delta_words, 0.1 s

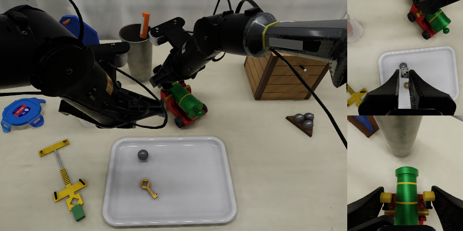R 2 397 447, -33 83 45, 78 -2 62, 71. L -77 341 261, 17 92 34, 98 -13 -11, 12. Camera 484, 1 78 63, 100 -2 0

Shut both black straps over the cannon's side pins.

R right 11 up 2 near 15 tipnear 1 cw 1 tipleft 1 close 7 L left 42 up 56 away 40 tipaway 7 cw 1 close 12
